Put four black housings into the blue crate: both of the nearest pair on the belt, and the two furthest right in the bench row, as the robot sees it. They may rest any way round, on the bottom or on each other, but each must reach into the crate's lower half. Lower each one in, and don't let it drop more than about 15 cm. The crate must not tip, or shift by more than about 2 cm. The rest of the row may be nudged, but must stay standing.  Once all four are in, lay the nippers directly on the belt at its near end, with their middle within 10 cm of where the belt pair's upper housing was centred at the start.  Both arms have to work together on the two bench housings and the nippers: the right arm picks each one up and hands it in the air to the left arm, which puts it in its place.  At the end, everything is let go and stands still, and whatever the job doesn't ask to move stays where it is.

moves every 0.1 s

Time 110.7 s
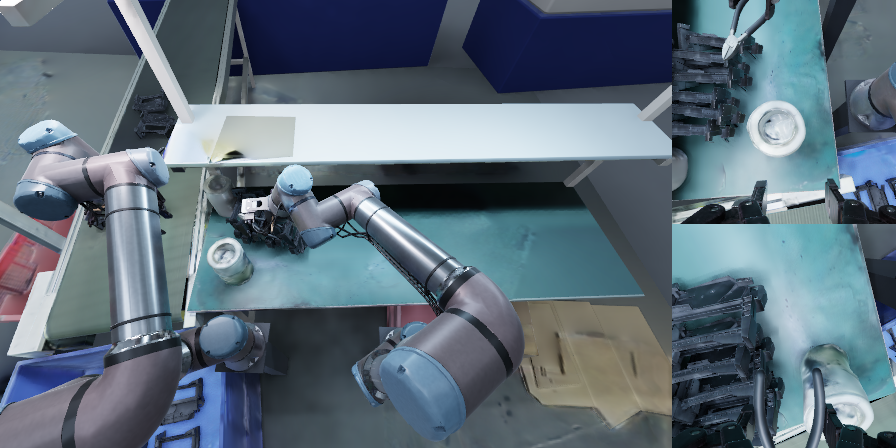C558 R446688365459590514461497408057 L381663350521598499497500400050

R376500459505468508490
R375504449504468509490
R400504457504475507490
R418505460503479506490
R448504473502487504490
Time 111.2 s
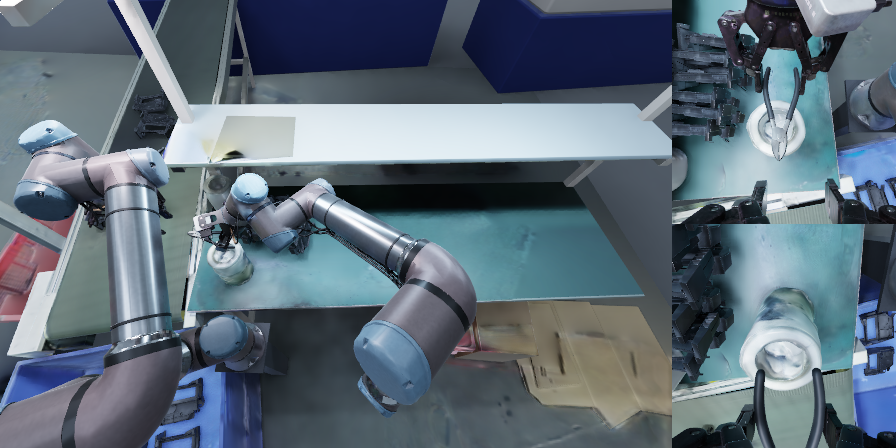C558 R410689353449586504492499400057 L381664350521598499497500400050

R468503483501492502490
R483502491500495501490
R491501495
R495501498
R498501498
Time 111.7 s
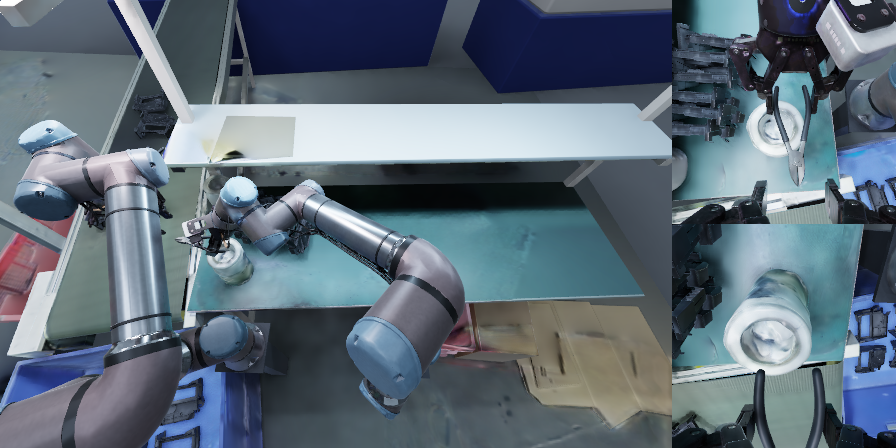C558 R404689350447585501498500400057 L381664350521598499497500400050

R499501499
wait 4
L503512500500499500500
L510540498500497499500
L518568496500495497500
L520576494500494497500
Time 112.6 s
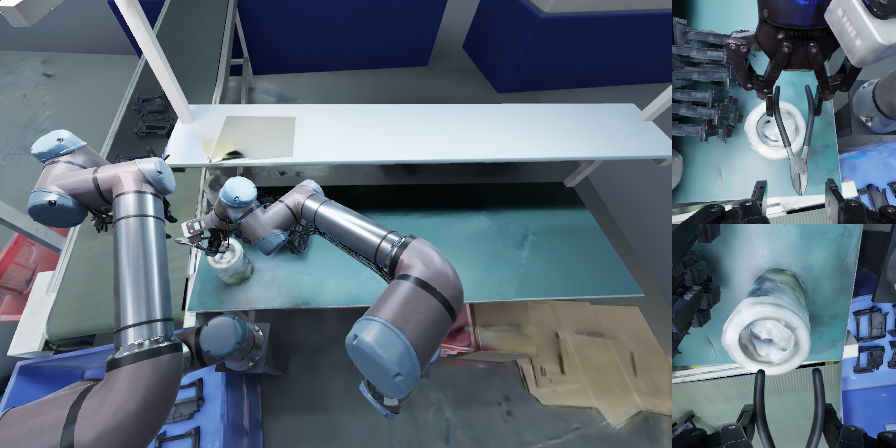C558 R404689349447585501498500400057 L383671350522598499500500400050

L517561494500495497500
L511541496500497498500
L506523497
L503511499
L502505500
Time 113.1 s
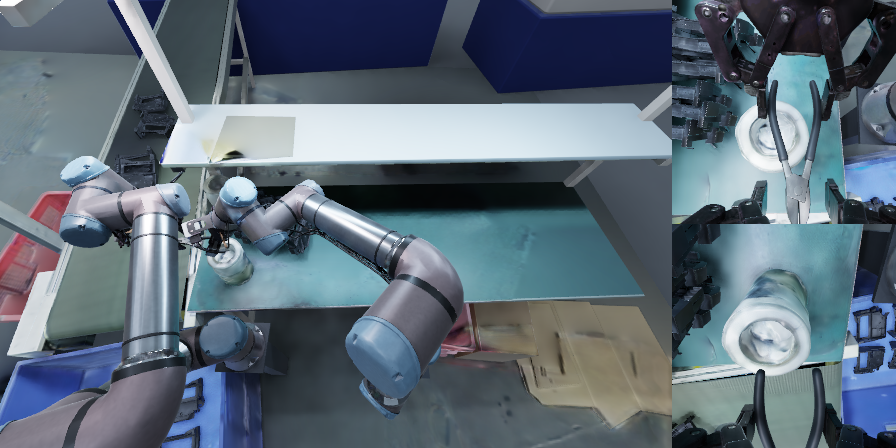C558 R404690350447585501498499400057 L386683349524597500503499400050

L501502500
hold
hold
hold
hold
L500499500500500500460
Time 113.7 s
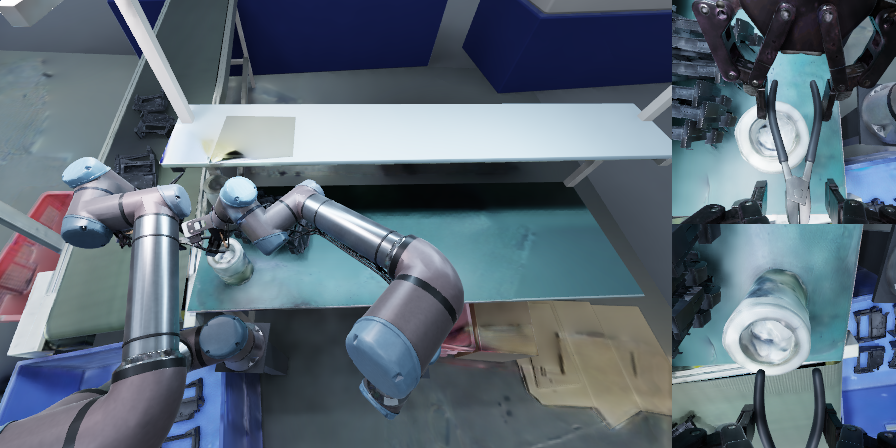C558 R404689350447585501498500400057 L387684349524597500503499400050

L500499500500500500460
L500499500500500500460
hold
L500499500500500500460
L500500500500500500473
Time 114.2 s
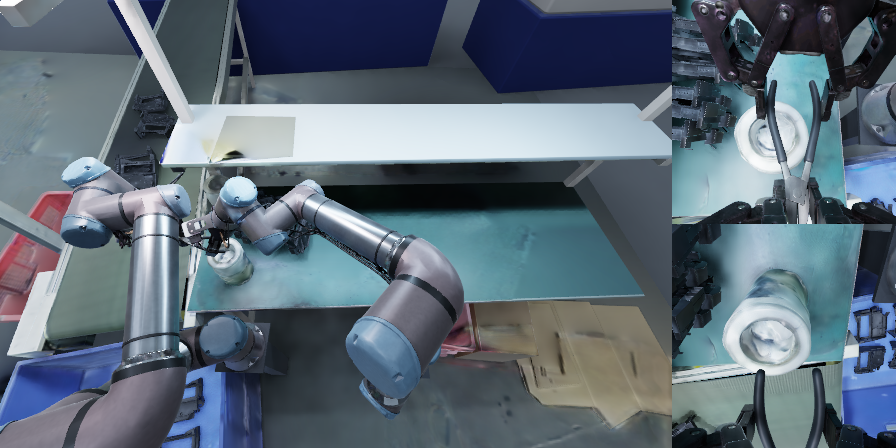C558 R404689350447585501498500400057 L387684349524597500503499400021

L500500500500500500479
L500500500500500500479
L500500500500500500479
hold
R500500500500500500531
R500500500500500500531
R500499500500500500531
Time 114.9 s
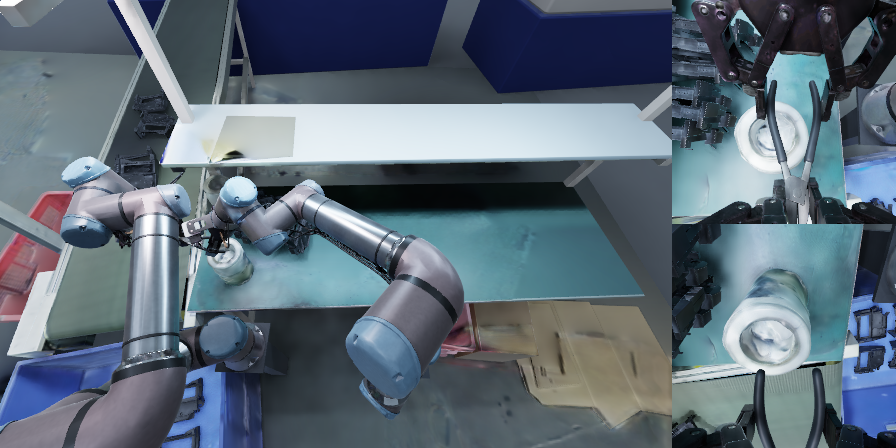C558 R404689350447585501498500400063 L387684349524597500503499400021

R501499500500500500531
R504494500500500500520
R507488500500500500507
R514477500
R520467501
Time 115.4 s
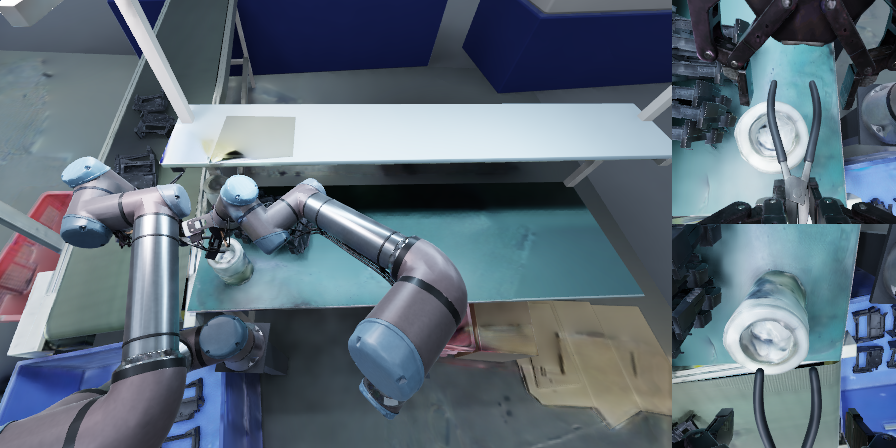C558 R405687349447585500498499400088 L387684349524597500503499400021

R521466501
R520467501
R516474500
R512480500
R508487500
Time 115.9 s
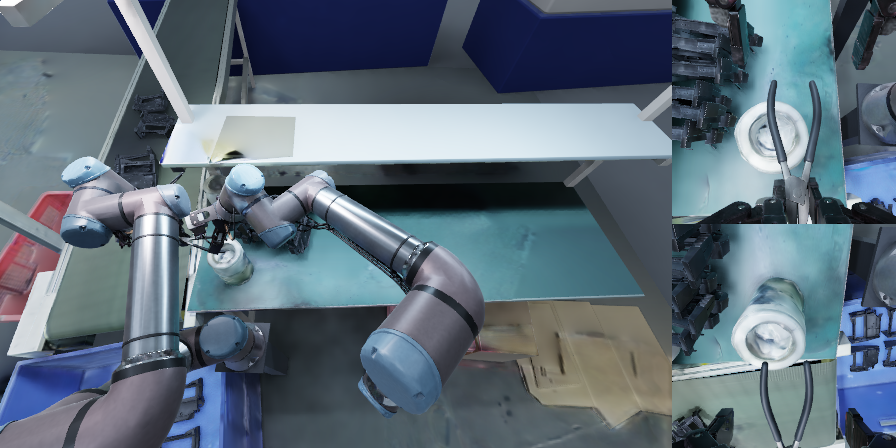C558 R411678349447585500498499400088 L387684349524597500503499400021

R505492501
R503496501
R502497501
hold
hold
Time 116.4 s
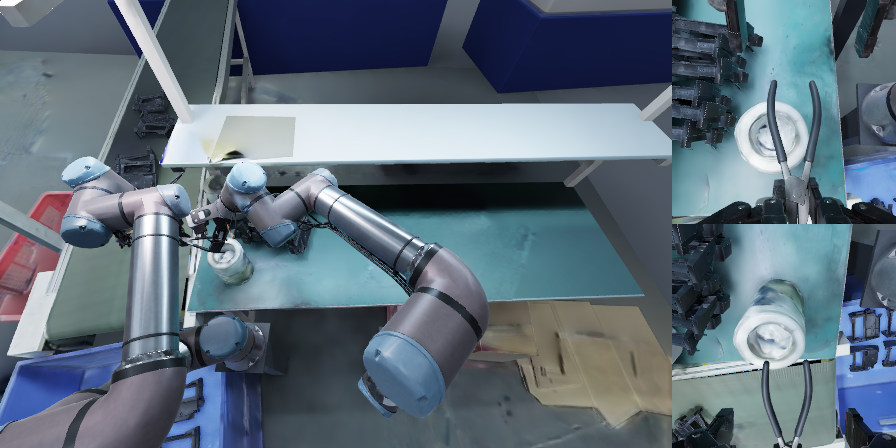C558 R412677349447585500498499400088 L387684349524597500503499400021

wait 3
L497500502
L491501509
L480502518499500499490
L465505529499500498490
L448510539498500497490
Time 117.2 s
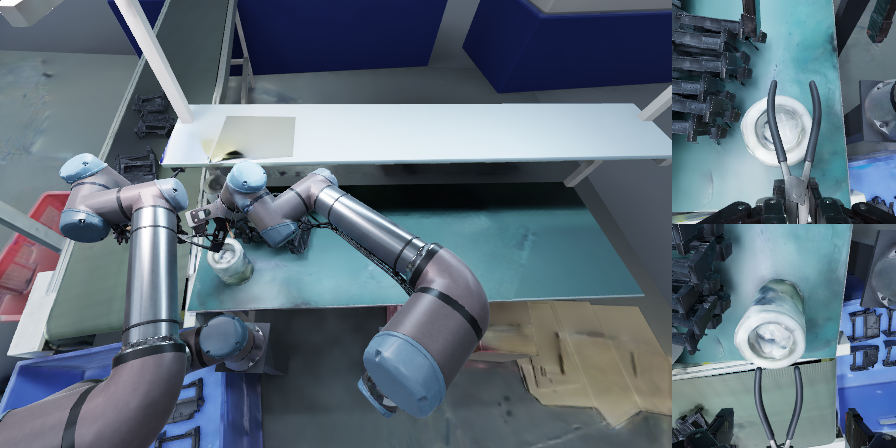C558 R412676350447585501498500400088 L383685352525597499503499400021

L430518547498500496490
L412529551497501495490
L395543551497501493490
L414538539498501494490
L403550534499500493490
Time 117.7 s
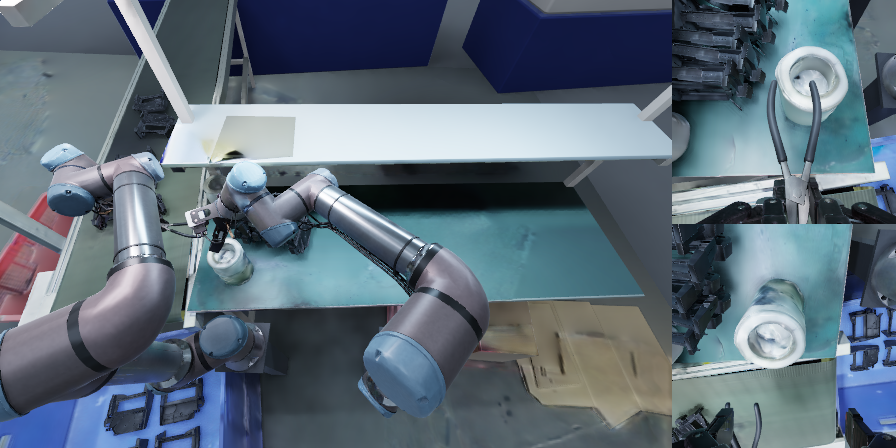C558 R412676349447585501498500400088 L361692366529595496502496400021

L392564526500500493490
L412554518500500494490
L398569511500500493490
L390584501501500492490
L411570498501500494490
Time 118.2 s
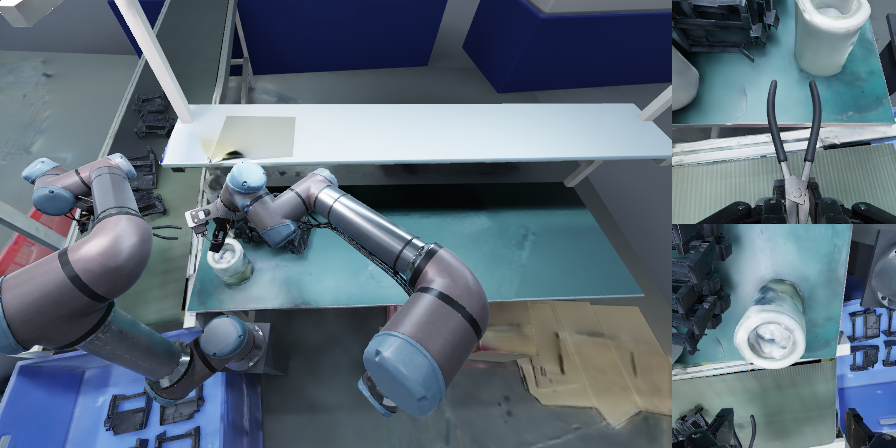C558 R412676349447585501498500400088 L329712373537593496502495400021

L404584488502499493490
L403594478502499493490
L423577479502499494490
L422585471502499494490
L427587466503499493490
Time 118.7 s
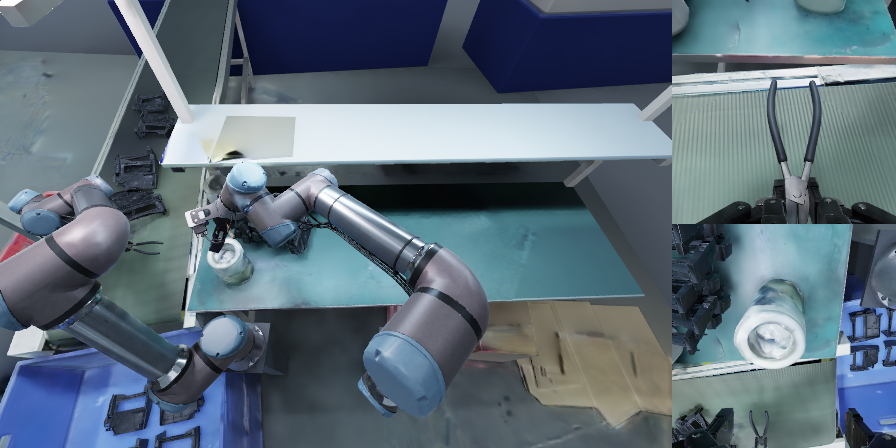C558 R412676349447585501498500400088 L302736368543590498502497400021

L431588462503499494490
L441582462503499494490
L456565468503499496490
L471544478502500497490
L483526486
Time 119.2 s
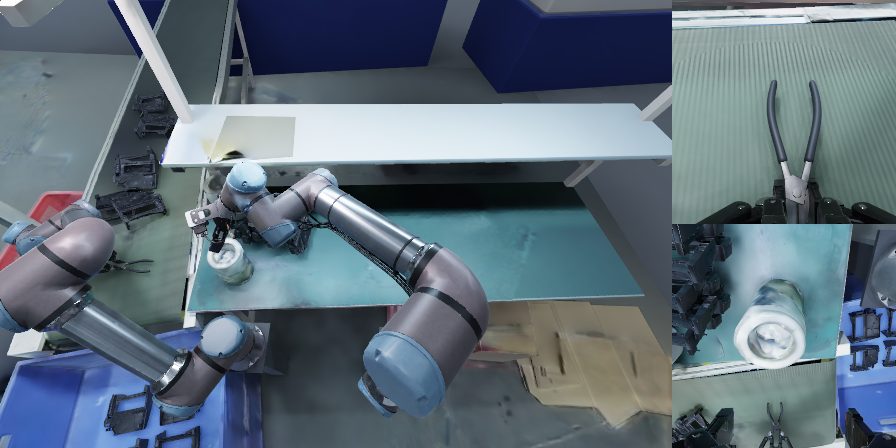C558 R412677349447585501498500400088 L286758358548588501503499400021

L491513493
L495506496
L498503498
L499502499
hold
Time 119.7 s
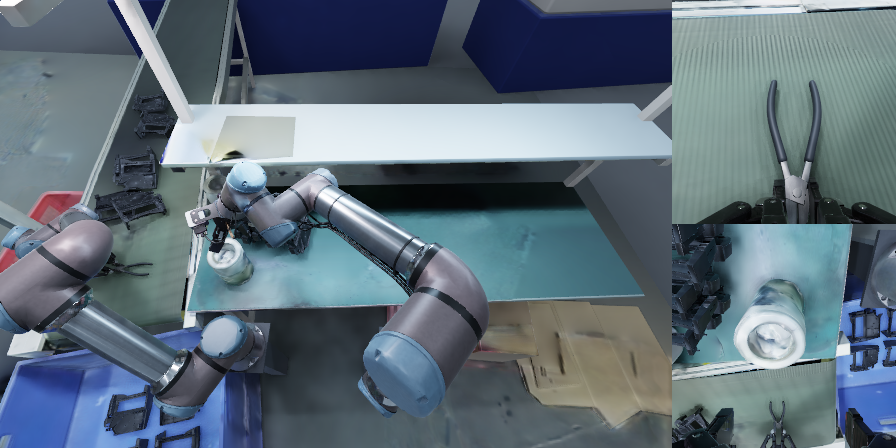C558 R412677349447585501498500400088 L285761357549587501502500400021

hold
hold
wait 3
L501498501500500500529
L501498501500500500529
L501497500500500500529
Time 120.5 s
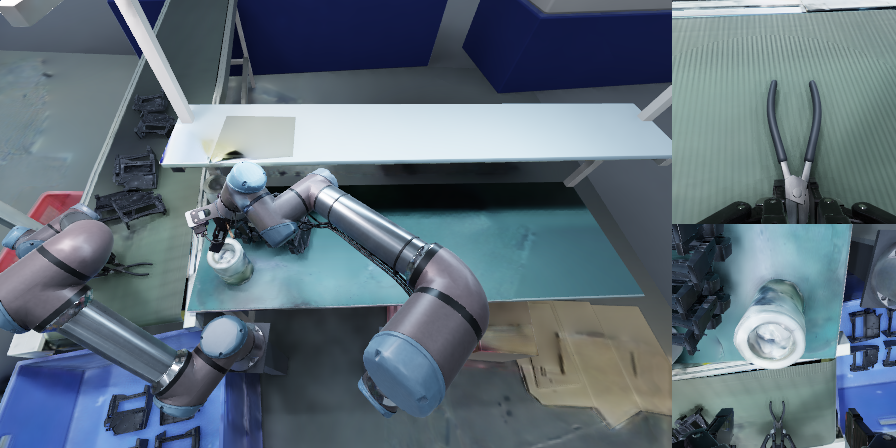C558 R412677349447585501498499400088 L285761357549587501502500400021

L500497500500500500529
L500488500500500500540
L500480500500500500540
L499464500500500500537
L499451500500500500537
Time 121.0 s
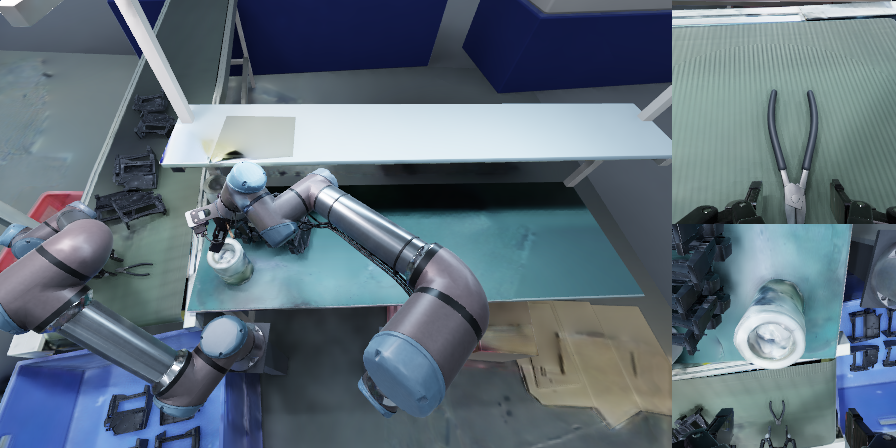C558 R412677349447585501498499400088 L285756357549587501502500400064

L499443500500500500530
L499438500500500500516
L499443500
L499448500
L499459500
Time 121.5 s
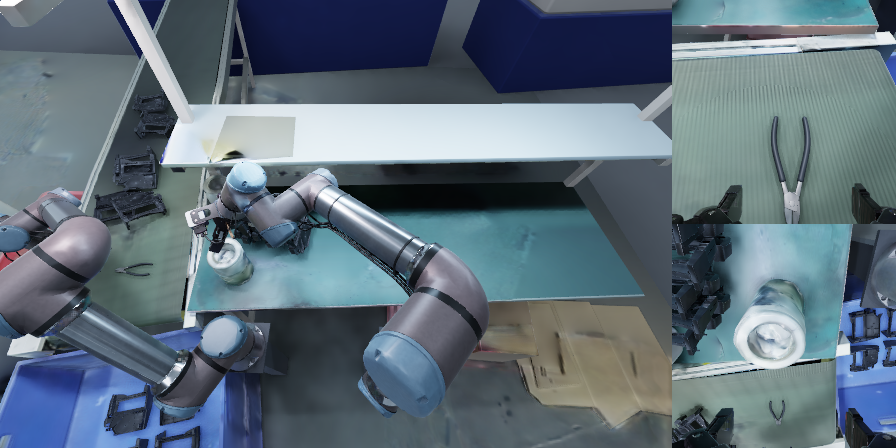C558 R412677349447585501498499400088 L285739357549587501502499400087

L499469500
L499479500
L499487500
L499493500
L499496500
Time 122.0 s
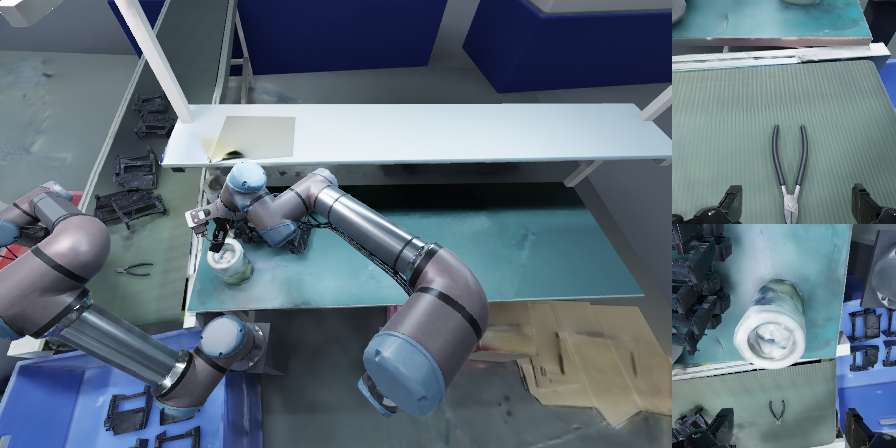C558 R412677349447585501498499400088 L285733357549587501502499400087

L499498500
hold
hold
hold
hold
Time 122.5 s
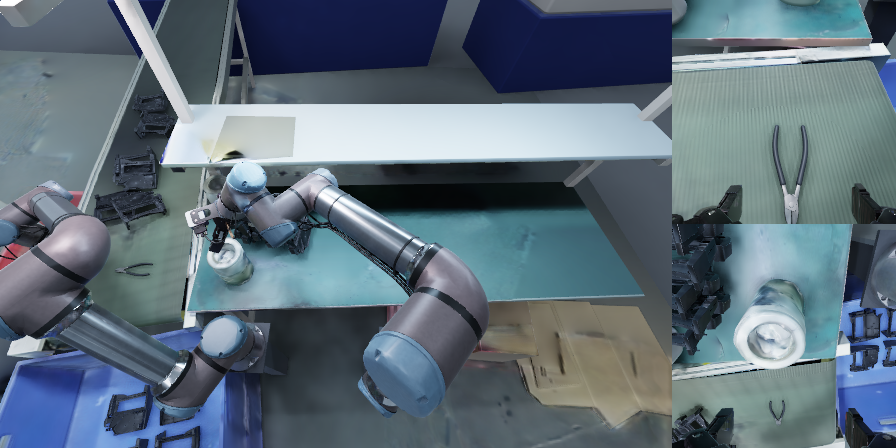C558 R412677349447585501498499400088 L285733357549587501502500400087

hold
hold
hold
hold
hold
